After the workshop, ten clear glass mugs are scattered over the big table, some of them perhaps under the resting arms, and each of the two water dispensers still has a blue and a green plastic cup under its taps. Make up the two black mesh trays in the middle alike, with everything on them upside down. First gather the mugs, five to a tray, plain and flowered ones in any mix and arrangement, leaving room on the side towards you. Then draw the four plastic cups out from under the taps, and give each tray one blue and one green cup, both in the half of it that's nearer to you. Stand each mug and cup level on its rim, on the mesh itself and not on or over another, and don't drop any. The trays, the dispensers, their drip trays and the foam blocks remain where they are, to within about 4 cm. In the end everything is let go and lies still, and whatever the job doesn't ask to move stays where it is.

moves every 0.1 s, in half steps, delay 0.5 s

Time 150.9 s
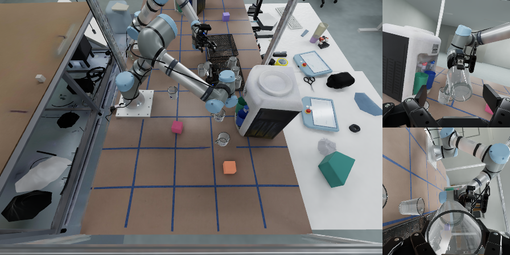C561 R528686464472513595512402517073 L528679490527500404406477474087

R504496512502500510490
R502498508
R500500504
hold
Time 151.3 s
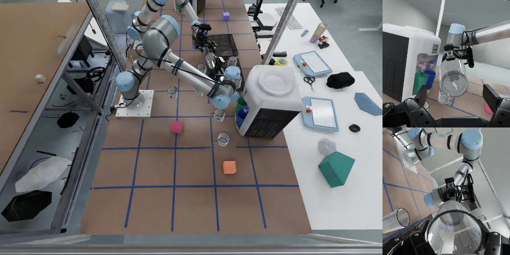C561 R532680474474502596538409513073 L528679490527500404406477474087

hold
hold
hold
hold
